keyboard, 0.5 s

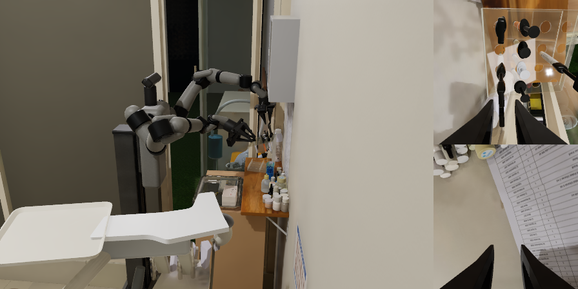R 157 560 1619, 85 38 -37, 51 -36 78, 26. L 261 560 1874, 19 98 -5, -94 20 27, 21. Camera 810, 0 34 94, 100 0 0

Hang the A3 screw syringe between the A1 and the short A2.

L> a50 f3 w13 k1 q1 l4
